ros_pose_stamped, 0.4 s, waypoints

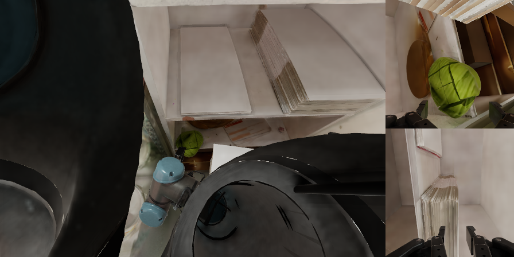R 464 -254 89, 97 -24 -1, 1 0 100, 33. L 531 141 -236, 72 -25 -65, -62 21 -76, 88. Camera 346 110 410, 46 -4 -89, -5 -100 2
right_pose: {position: {x: 0.4638, y: -0.2536, z: 0.0887}, orientation: {x: 0.560, y: 0.436, z: 0.433, w: 0.556}}
right_gripper: {position: 0.0334}
left_pose: {position: {x: 0.5311, y: 0.1407, z: -0.2365}, orientation: {x: -0.530, y: 0.738, z: -0.341, w: 0.243}}
left_gripper: {position: 0.0876}

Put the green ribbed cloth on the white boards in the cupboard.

right_pose: {position: {x: 0.4576, y: -0.2785, z: 0.0941}, orientation: {x: 0.560, y: 0.434, z: 0.432, w: 0.558}}
right_gripper: {position: 0.0341}
left_pose: {position: {x: 0.5440, y: 0.1295, z: -0.2552}, orientation: {x: -0.540, y: 0.739, z: -0.325, w: 0.238}}
